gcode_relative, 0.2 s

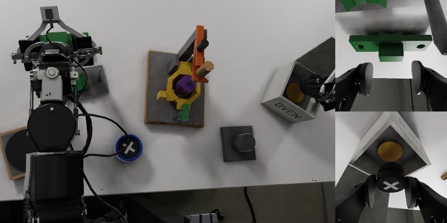R 323 -320 128, 40 11 -91, -29 96 0, 47. L 416 276 70, 68 12 -72, -16 99 1, 60. Camera 145 200 707, 17 -25 -95, -2 -97 25

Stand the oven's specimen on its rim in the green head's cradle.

T1 G91 G1 X0.0 Y0.0 Z0.0 A0.0 B0.0 C0.0 S30.6
T2 G91 G1 X0.0 Y0.0 Z0.0 A0.0 B0.0 C0.0 S59.8
